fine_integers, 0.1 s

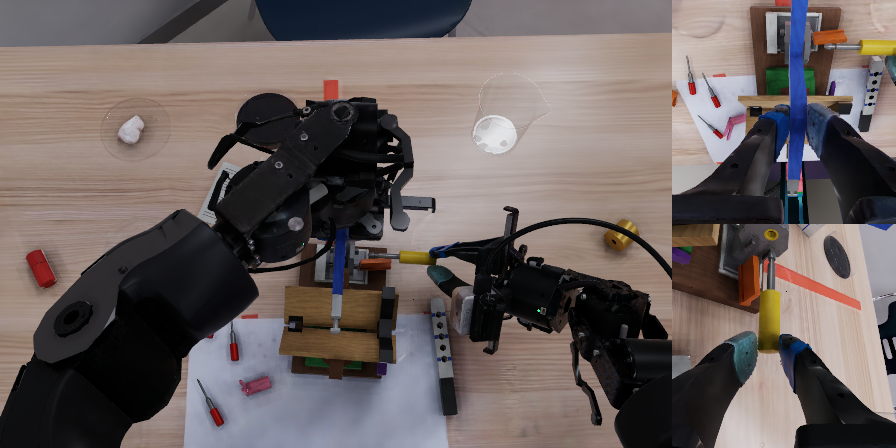R 343 -115 66, 46 76 -46, 77 -8 64, 13. L 349 -10 162, -1 0 -100, -9 -100 1, 10. Camera 125 2 814, 33 -1 -94, -3 -100 0
34322,-11481,6599,-15789,-20500,-15620,1346,34871,-970,16166,31334,-1422,-145,988

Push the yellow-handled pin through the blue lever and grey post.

34324,-11482,6600,-15790,-20500,-15621,0,34805,-1264,15629,31296,-1540,-80,0
